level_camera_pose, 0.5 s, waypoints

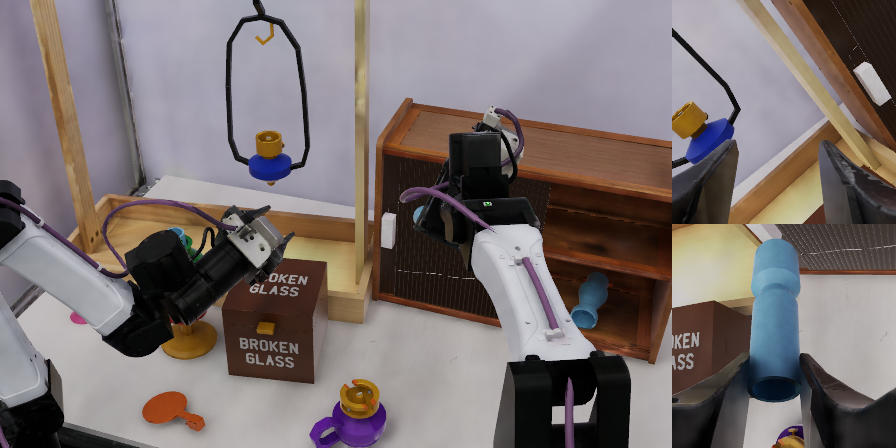R 135 578 867, -2 43 90, 90 40 -17, 27. L -87 610 916, 68 -29 68, 68 59 -43, 45. Camera 884, 0 55 83, 100 0 0
R534644467498543590590540483027 L478653479568471568568559457045

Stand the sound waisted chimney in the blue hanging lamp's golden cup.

R502644477480572567579552467014
